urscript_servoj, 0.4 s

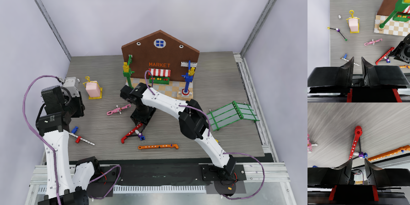R joints 55 136 124 -79 0 86, 230 89 63, -2 -2 -100, -50 -86 3, 40. L joints 14 51 61 -51 11 9, 244 339 237, 76 0 -65, 0 -100 1, 23. Camera -162 7 966, 50 1 -87, -1 -100 -2
servoj([0.9621, 2.3654, 2.1581, -1.3811, 0.0064, 1.4934]) # right
rq_move(136) # right
servoj([0.2357, 0.8906, 1.0690, -0.8987, 0.1913, 0.1630]) # left
rq_move(188) # left

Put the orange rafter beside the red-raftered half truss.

servoj([0.9857, 2.3021, 2.1623, -1.4294, 0.0046, 1.1236]) # right
